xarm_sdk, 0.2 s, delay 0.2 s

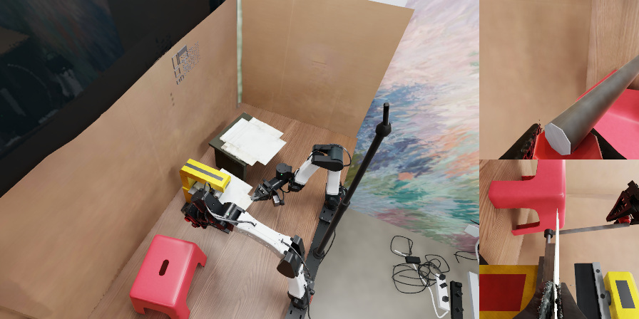R 344 -34 182, 46 89 0, 0 0 100, 2. L 514 218 335, 76 -2 -64, -64 1 -76, 29. Camera 106 617 1367, 26 -55 -79, -90 -43 0
right.set_servo_cartesian([343.9, -34.2, 181.9, 90.2, -0.1, 152.7])
right.set_gripper_position(19)
left.set_servo_cartesian([514.2, 218.0, 335.1, -130.1, -0.6, -91.3])
left.set_gripper_position(273)

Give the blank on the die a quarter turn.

right.set_servo_cartesian([339.0, -43.9, 181.7, 90.3, 0.2, 161.2])
right.set_gripper_position(0)
left.set_servo_cartesian([514.2, 217.7, 335.2, -130.1, -0.4, -91.3])
left.set_gripper_position(263)
